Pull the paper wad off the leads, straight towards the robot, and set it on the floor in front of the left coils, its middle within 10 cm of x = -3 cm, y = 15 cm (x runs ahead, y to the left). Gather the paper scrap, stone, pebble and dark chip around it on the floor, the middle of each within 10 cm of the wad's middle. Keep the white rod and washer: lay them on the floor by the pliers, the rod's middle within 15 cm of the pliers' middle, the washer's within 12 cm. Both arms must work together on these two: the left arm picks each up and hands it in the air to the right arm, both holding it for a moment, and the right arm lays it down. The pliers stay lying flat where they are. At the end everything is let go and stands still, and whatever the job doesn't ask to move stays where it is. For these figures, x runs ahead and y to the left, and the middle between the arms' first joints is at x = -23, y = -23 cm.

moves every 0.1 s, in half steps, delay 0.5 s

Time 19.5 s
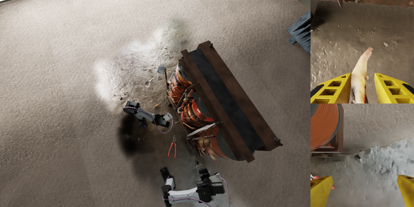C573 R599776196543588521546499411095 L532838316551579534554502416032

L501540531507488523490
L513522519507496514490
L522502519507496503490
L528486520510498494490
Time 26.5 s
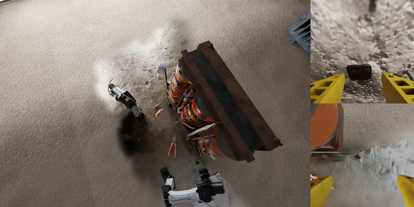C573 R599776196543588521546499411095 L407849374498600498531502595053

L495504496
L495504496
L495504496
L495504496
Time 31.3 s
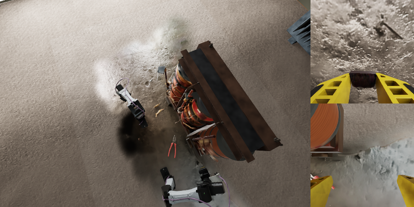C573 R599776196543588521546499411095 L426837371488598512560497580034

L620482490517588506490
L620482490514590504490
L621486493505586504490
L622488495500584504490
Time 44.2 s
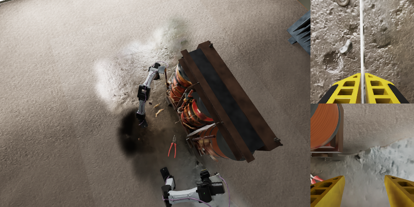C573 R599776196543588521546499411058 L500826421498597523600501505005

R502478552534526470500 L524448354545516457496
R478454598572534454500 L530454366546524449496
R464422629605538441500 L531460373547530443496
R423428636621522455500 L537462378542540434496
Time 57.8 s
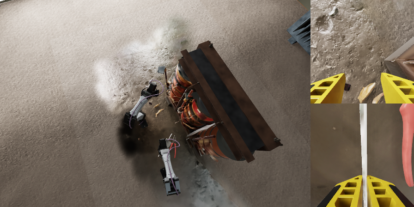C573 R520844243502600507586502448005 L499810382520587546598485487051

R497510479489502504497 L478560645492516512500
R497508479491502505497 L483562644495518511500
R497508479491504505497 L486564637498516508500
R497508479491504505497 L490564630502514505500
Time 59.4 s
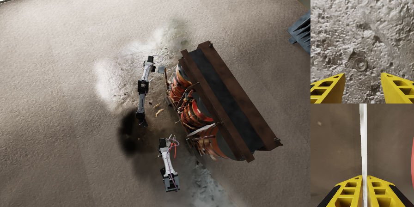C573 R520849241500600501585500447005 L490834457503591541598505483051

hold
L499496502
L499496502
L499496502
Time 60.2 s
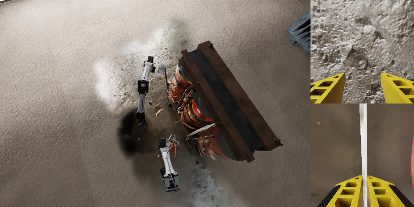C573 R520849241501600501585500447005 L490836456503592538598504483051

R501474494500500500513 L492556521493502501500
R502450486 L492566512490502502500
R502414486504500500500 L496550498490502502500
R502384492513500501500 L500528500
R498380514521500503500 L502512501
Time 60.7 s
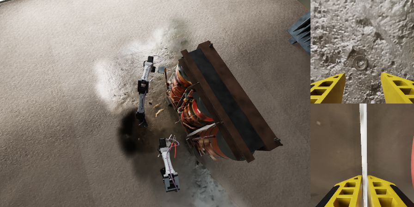C573 R520849241501600501585500447013 L490836457503592539599503484051

R498392523522500504500 L502508501
R499432517514500502500 L502512501499504502500
R499462511508500502500 L502516501
R500478504 L502516501
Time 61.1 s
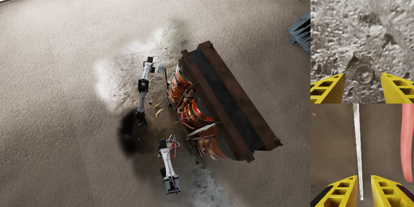C573 R520844238501600499585499447019 L488846460503594534599503485051

R498480508506500501500 L502514501
R498480510508500502500 L502510501
R497480512508500502500 L501508503
R499480513508500502500 L501508503
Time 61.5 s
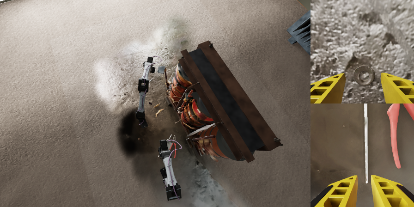C573 R520830241499600509585505447019 L488846460503594534599503484051

R498484510506500501500 L502508501
R499492506 L502508501
L502506501
L501508498
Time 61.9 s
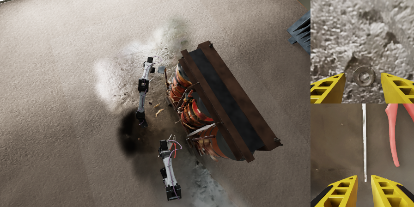C573 R520830240499600508585505447019 L488847459503594533599503484051

L502508496
L502506496
L502504496
L500504496
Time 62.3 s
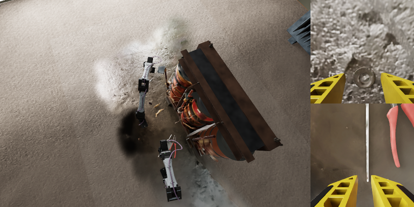C573 R520828241499599511585507447019 L488847460503594534599503483051

L500504496
hold
hold
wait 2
L500498500498500499460
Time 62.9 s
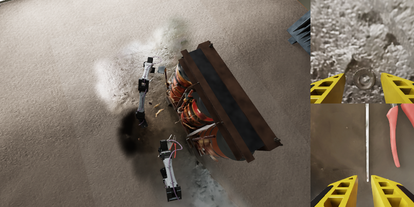C573 R520828241499599511585507447019 L488848460503594534598503483051

L500498500498500499460
L502498501500500500467
L502496501500500500468
L500496500500498500468
L500496500500498500468
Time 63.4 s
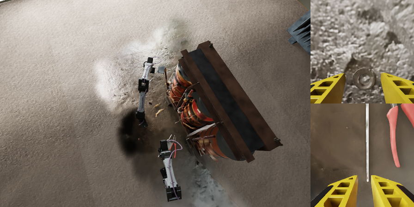C573 R520828241499599511585507447019 L488849460503594534598503483042

hold
hold
hold
L500496504
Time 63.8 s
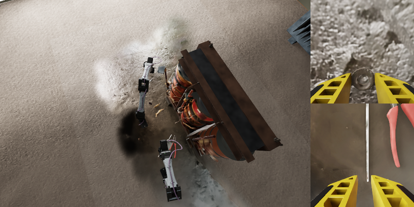C573 R520828241499599511585507447019 L488849460503594533598503483033

L500498504
hold
hold
hold
hold
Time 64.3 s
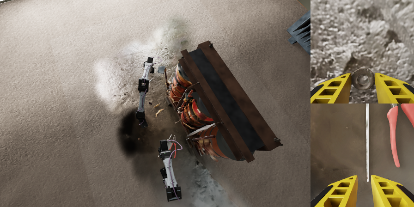C573 R520828241499599511585507447019 L488849459502594533598503483033

R500500500500500500537 L499484502503500499490
R500500500500500500537 L501466503507500499490
R500500500500500500520 L503436499511498496490
L503408493514494493490
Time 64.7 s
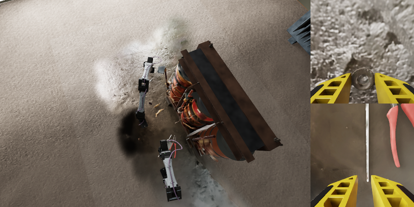C573 R520828241499599511585507447019 L488848460503594533599503483033

L508372455513478482490
L513340425513464473490
L517342384507462470490
L520360364506464469490
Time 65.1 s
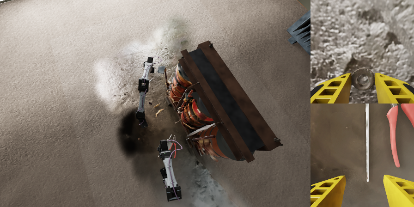C573 R520828241499599511585507447055 L488848460503594533599503484033

L526394342502468472490
L529418335500470471490
L530426337505474471490
L531424340508476468490
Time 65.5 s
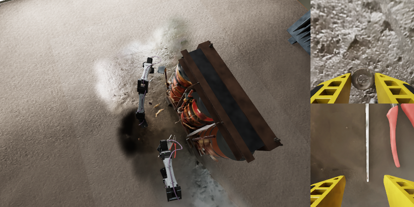C573 R520828241499599511585507447056 L487837451504594533600498495033

L535422342515480467490
L540426340519484465490
L547434339523492460490
L550440338525498456490
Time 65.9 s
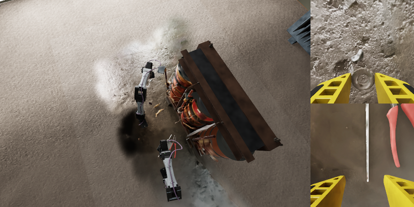C573 R520828241499599511585507447056 L489822425509594532598487511033

R493484523525490503500 L553446339526508450490
R489468548550478506500 L560448340527514447490
R481432573586464505500 L566452341521528441490
R476402588612454502500 L572454342517538440490
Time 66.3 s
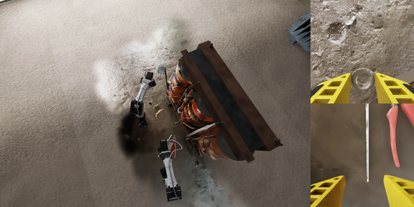C573 R520828241499599511585507447056 L494812398519590538594473518033

R475384577621454497500 L579448347507550437490
R475378563619456492500 L587442349502558435490
R476376542614460487500 L578432344493564430490
R475372530611464484500 L568424337488568428490
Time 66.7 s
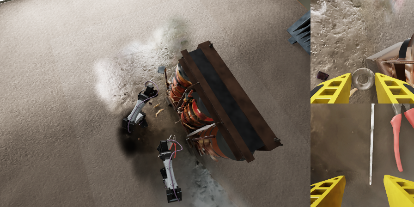C573 R519825244497597522587514452056 L502803370541577548586450506033

R476374518609468480500 L544416335479572424490
R477374507608470478500 L529412335471574425490
R478378501602476475500 L507410335463576429490
R478378494599480474500 L491404332455578432490
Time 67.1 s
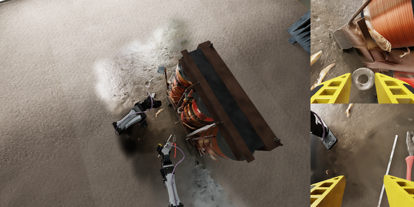C573 R517809251488568572594531485056 L516795339578555529561424477033

R477384492592484473500 L468402333447582440490
R480390486586488472500 L454402339442582449490
R481420489567490474500 L446430351450576470490
R480446491552492478500 L444458356460574486490
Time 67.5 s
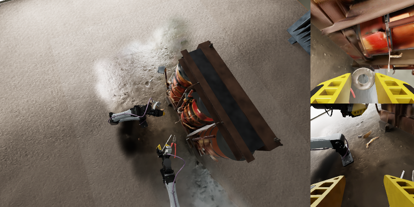C573 R516797251484535592597525507056 L521789316594532491528409470033

R481490498527492486500 L453512383483558503490
R480532504502490492500 L464552408502544514490
R485532499497492496500 L476534449504524506490
R486516496501492498500 L486508478499512497490
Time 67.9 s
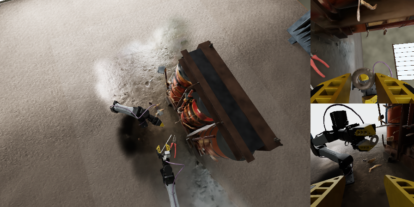C573 R514785250481498598598505519056 L517782284579504439497401490033

R489506490505492498500 L493486497494504490490
R489502490505492498500 L495480502493502488490
R489500490507494499500 L493482501493502488490
R491502491507494499500 L493482501493502488490
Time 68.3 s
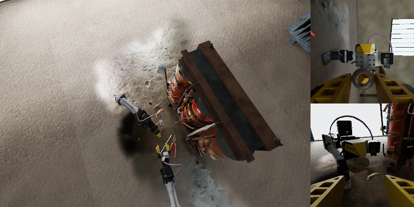C573 R513786251479495598598499521056 L512788267560510421505400491033

R492500494505494498500 L493484501494502490490
R494492495506496501500 L496488500496502494490
R495486496506498501500 L498494499
R499490497
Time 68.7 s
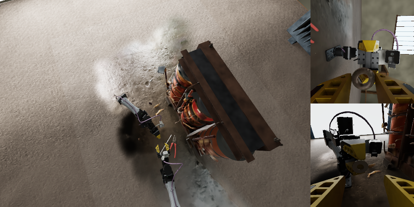C573 R513787251478497598598499521056 L512790266558512419507401490033

hold
hold
R500504500
R500506500
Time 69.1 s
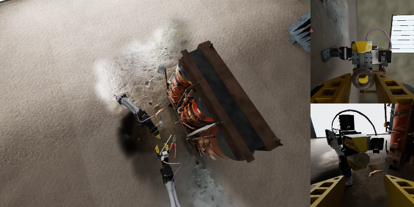C573 R512788251476496597597498524056 L511788266558507419503400493033

R500506500
R502504501
R500502500
hold
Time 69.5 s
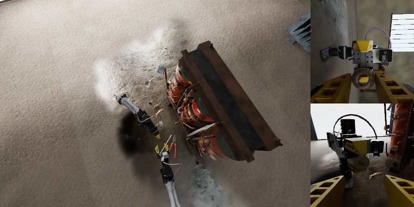C573 R512787250476493597597498524056 L511788266557507418502400493033

hold
R493502525492500498500
R483502550484500497500
R479496563482500496500
R479484563486500498500
R486478549494502499500
R490472540
R494478526
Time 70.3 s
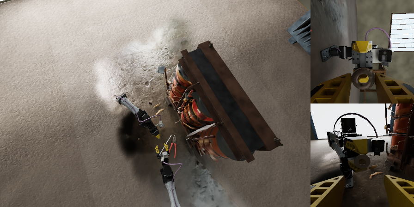C573 R511788251475496597597498525056 L511788266557507418502400493033

R499478517
R502472510505504503500
R503468508505504503500
R503468508505502503500
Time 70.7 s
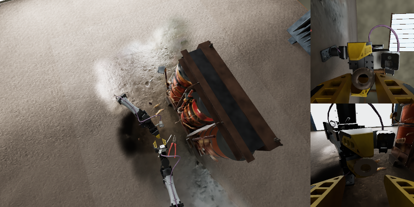C573 R507790261474507596596498526056 L511788266557507418502400493033

R503470508506502501500
R502480505
R503492504
R503498504
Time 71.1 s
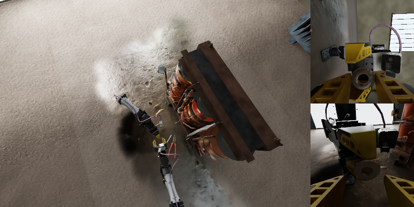C573 R506791262474509596596498526056 L511788266557507418502400493033

hold
hold
hold
hold
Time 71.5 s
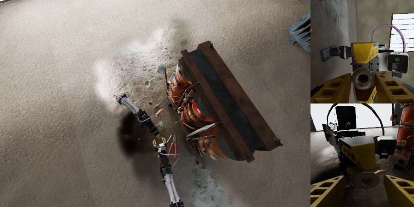C573 R506788263474506596597498526056 L511788266557507418502400493033

R502498501500500500460
R500498500500500500460
R500498500500500500462
R496498498500498500469
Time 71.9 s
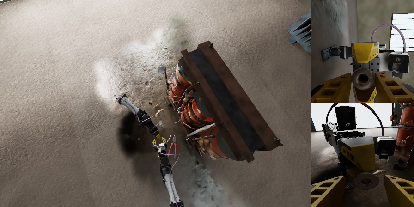C573 R506788263475506597597498526056 L511788266557507418502400493033

R498500499500498500469
R498500499500498500469
hold
hold
